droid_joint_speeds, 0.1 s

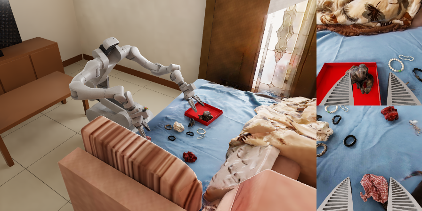R joints 32 -78 -86 -118 116 -58 -33, 526 -250 104, 39 16 -91, 39 -92 0, 92. L joints 20 36 17 -104 -70 68 37, 713 229 131, 75 -7 -66, -15 -99 -6, 91. Camera 1319 -1300 1257, -46 69 -56, 83 55 0

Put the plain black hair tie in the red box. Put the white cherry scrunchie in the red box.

[-0.06, 0.00, 0.01, -0.03, -0.14, 0.11, 0.13, 0.28, -0.20, 0.18, 0.40, 0.07, -0.73, -0.22, 0.44, 0.25]
